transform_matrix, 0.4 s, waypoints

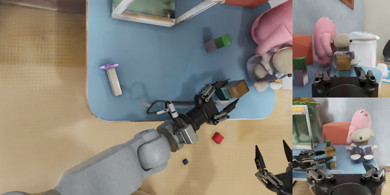R 414 -341 118, 92 25 -29, 26 -97 -1, 97. L 545 -237 64, 65 -76 -4, -76 -65 1, 61. Camera 402 280 716, 11 -38 -92, 14 -91 39
right matrix: 0.284 0.257 0.924 0.414 0.068 -0.966 0.248 -0.341 0.956 -0.008 -0.292 0.118; gripper: 0.097
left matrix: 0.032 -0.763 0.646 0.545 -0.029 -0.647 -0.762 -0.237 0.999 0.006 -0.043 0.064; gripper: 0.061

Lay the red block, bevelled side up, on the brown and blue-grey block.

right matrix: 0.325 0.170 0.930 0.409 0.029 -0.985 0.169 -0.349 0.945 -0.028 -0.325 0.083; gripper: 0.088
left matrix: 0.032 -0.764 0.644 0.528 -0.028 -0.645 -0.764 -0.218 0.999 0.006 -0.042 0.067; gripper: 0.062
